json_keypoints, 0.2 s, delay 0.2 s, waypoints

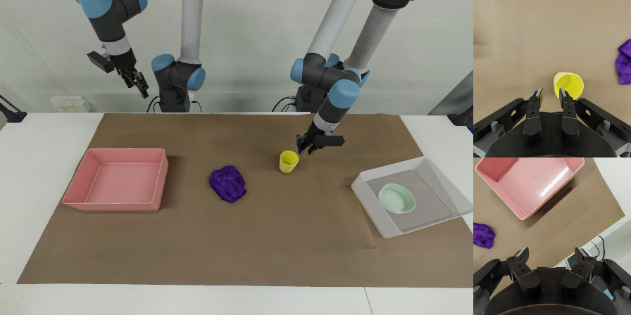R 336 -411 301, -1 -1 -100, -66 -76 1, 85. L 496 225 131, 0 -12 -99, 6 -99 12, 32. Camera 979 -61 798, -56 1 -83, 2 100 0
{"right": {"points": [336.6, -409.9, 421.1, 370.2, -371.0, 300.7, 301.5, -450.3, 301.6]}, "left": {"points": [496.0, 239.0, 249.8, 497.6, 199.5, 133.6, 494.4, 250.7, 127.6]}}

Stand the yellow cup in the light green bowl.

{"right": {"points": [336.6, -409.8, 421.0, 370.2, -371.0, 300.6, 301.4, -450.3, 301.5]}, "left": {"points": [491.0, 229.6, 252.5, 493.3, 189.7, 136.4, 490.2, 241.1, 130.3]}}
